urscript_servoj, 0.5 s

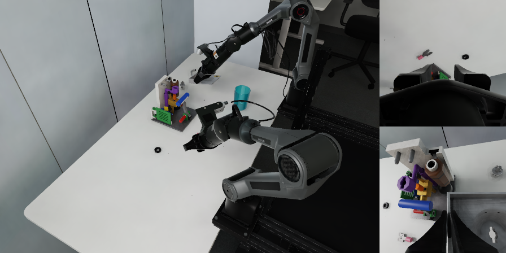R joints 23 98 -53 8 12 12, 388 -141 159, 54 27 -80, 11 -96 -25, 4. L joints -29 53 -17 -3 24 4, 185 190 177, 49 -30 -82, 53 85 0, 36. Camera -106 758 851, 37 -63 -69, -86 -51 0
servoj([0.4035, 1.7093, -0.9263, 0.1465, 0.2118, 0.2076]) # right
rq_move(245) # right
servoj([-0.5001, 0.9176, -0.2943, -0.0486, 0.4153, 0.0638]) # left
rq_move(163) # left

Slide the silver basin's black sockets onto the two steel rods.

servoj([0.4643, 1.7006, -1.1354, 0.1746, 0.5785, 0.5649]) # right
rq_move(255) # right
rq_move(164) # left
